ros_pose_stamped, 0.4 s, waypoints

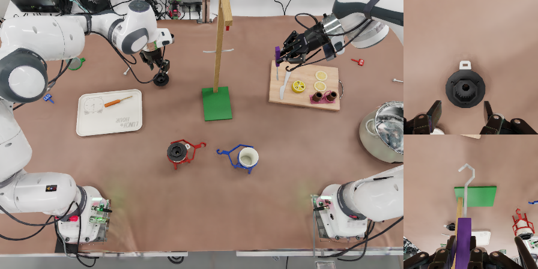R 503 -265 292, -5 70 -71, -100 -7 -1, 21. L 589 236 103, 0 0 -100, -45 -89 0, 58. Camera -92 24 1045, 36 1 -93, 0 -100 -1
right_pose: {position: {x: 0.5030, y: -0.2654, z: 0.2921}, orientation: {x: -0.678, y: 0.629, z: 0.277, w: 0.261}}
right_gripper: {position: 0.0206}
left_pose: {position: {x: 0.5886, y: 0.2357, z: 0.1025}, orientation: {x: -0.973, y: 0.231, z: -0.002, w: 0.000}}
left_gripper: {position: 0.0579}

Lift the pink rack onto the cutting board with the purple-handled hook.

right_pose: {position: {x: 0.5340, y: -0.1930, z: 0.2844}, orientation: {x: -0.684, y: 0.636, z: 0.260, w: 0.245}}
right_gripper: {position: 0.0004}
left_pose: {position: {x: 0.5887, y: 0.2358, z: 0.1025}, orientation: {x: -0.973, y: 0.231, z: -0.002, w: 0.000}}
